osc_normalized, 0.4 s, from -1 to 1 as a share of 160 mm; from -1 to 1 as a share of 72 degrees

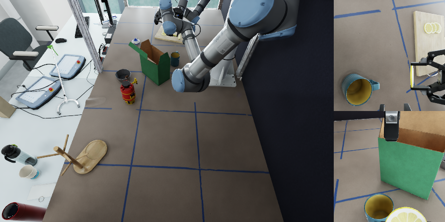R 373 -238 209, 25 75 -61, 95 -30 2, 57. L 388 -121 293, -15 -47 -87, -28 -82 50, 30. Camera 397 1103 1008, 1 -57 -82, -100 -3 1

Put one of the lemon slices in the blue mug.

[0.035, 0.165, -0.070, 0.015, 0.002, 0.002, 0.60, 0.000, 0.000, 0.000, 0.000, 0.000, 0.000, 0.32]
